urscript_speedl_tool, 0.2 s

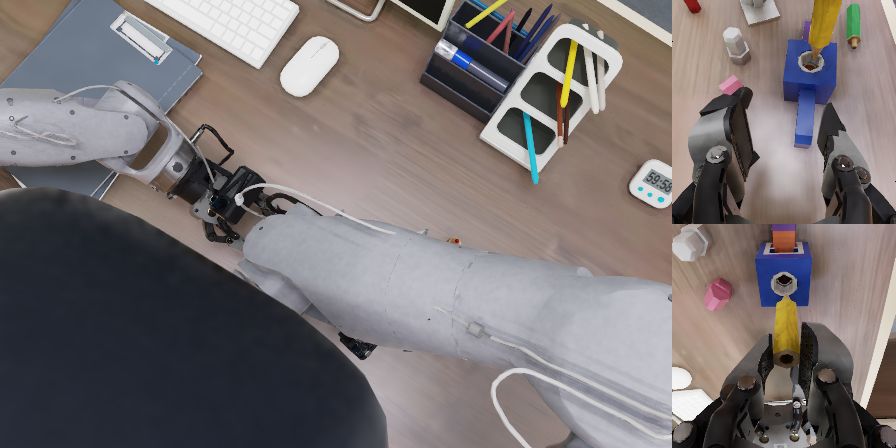R -45 821 65, 0 100 0, -67 0 -74, 19. L -97 866 136, 73 46 -50, -57 1 -82, 45. Camera 967, 0 98 18, 100 0 0

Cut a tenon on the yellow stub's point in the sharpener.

speedl(in_tool([-0.002, 0.002, 0.000, -0.02, 0.00, 0.01]), a=5) # right
rq_move(255) # right
speedl(in_tool([-0.031, 0.018, 0.011, -0.14, -0.04, 0.07]), a=5) # left
rq_move(158) # left
